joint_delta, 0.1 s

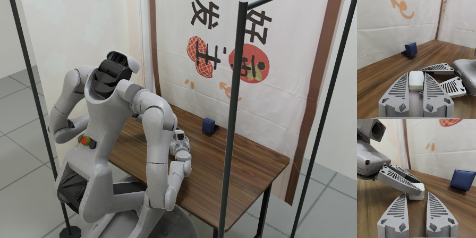R joints -85 -22 -16 -121 1 -8 21, 396 38 17, 67 67 -31, 71 -70 0, 68. L joints 82 20 1 -141 4 44 -39, 411 57 43, 59 -59 -55, -71 -71 0, 51. Camera -836 -997 1244, 63 53 -56, 64 -77 0

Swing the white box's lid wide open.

R500500500500500500500501 L497501497483500519496496
